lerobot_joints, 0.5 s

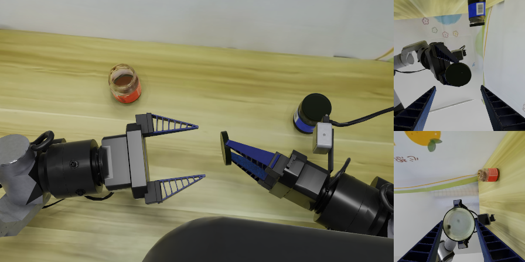R joints 1 -20 10 -96 -113 58 -100, 322 -9 172, 42 91 0, 0 0 -100, 57. L joints -8 41 -29 -86 147 57 36, 311 46 172, 26 -97 0, 96 25 9, 77. Camera 123 22 884, 30 4 -95, 12 -99 0
{"right_j1.pos": 1.0, "right_j2.pos": -19.8, "right_j3.pos": 10.5, "right_j4.pos": -96.1, "right_j5.pos": -112.7, "right_j6.pos": 58.4, "right_j7.pos": -100.1, "right_grip.pos": 55, "left_j1.pos": -7.8, "left_j2.pos": 41.1, "left_j3.pos": -28.5, "left_j4.pos": -86.0, "left_j5.pos": 146.5, "left_j6.pos": 57.2, "left_j7.pos": 35.5, "left_grip.pos": 75}

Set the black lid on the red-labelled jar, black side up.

{"right_j1.pos": 1.0, "right_j2.pos": -19.6, "right_j3.pos": 10.3, "right_j4.pos": -95.9, "right_j5.pos": -112.8, "right_j6.pos": 58.5, "right_j7.pos": -100.2, "right_grip.pos": 41, "left_j1.pos": -9.4, "left_j2.pos": 39.2, "left_j3.pos": -30.0, "left_j4.pos": -86.5, "left_j5.pos": 145.2, "left_j6.pos": 54.4, "left_j7.pos": 34.7, "left_grip.pos": 75}
